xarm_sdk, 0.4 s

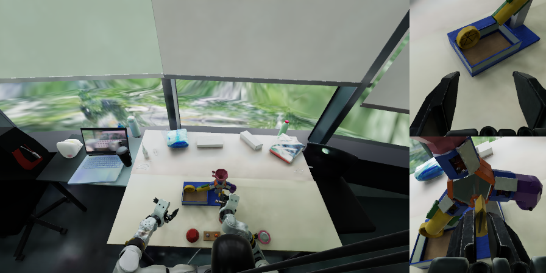R 353 -1 171, 94 12 -32, 0 -93 -36, 9. L 288 233 161, 76 -43 -50, -50 -87 -1, 49. Camera -73 66 1016, 70 4 -71, 6 -100 0
right.set_servo_cartesian([353.3, -0.7, 171.3, -131.7, -60.9, -44.7])
right.set_gripper_position(96)
left.set_servo_cartesian([287.6, 233.1, 160.9, -178.8, -60.2, -30.8])
left.set_gripper_position(511)

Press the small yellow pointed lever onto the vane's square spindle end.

right.set_servo_cartesian([362.4, -0.2, 171.4, -131.7, -61.0, -44.8])
right.set_gripper_position(0)
left.set_servo_cartesian([287.5, 232.9, 160.7, -178.9, -60.1, -30.7])
left.set_gripper_position(518)
